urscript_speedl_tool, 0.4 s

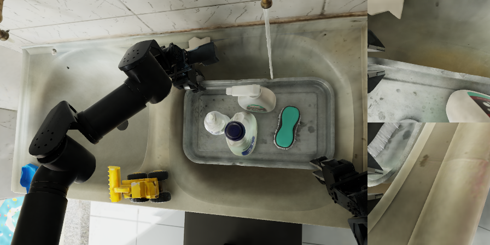R 85 881 -40, -40 88 24, 21 34 -92, 27. L -242 882 214, 23 97 -12, 14 -15 -98, 27. Camera 1077, -32 94 10, 95 32 0

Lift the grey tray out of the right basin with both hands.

speedl(in_tool([0.001, -0.001, 0.020, 0.00, 0.00, 0.00]), a=5) # right
rq_move(192) # right
speedl(in_tool([0.000, -0.001, 0.012, 0.00, 0.00, 0.00]), a=5) # left
rq_move(255) # left
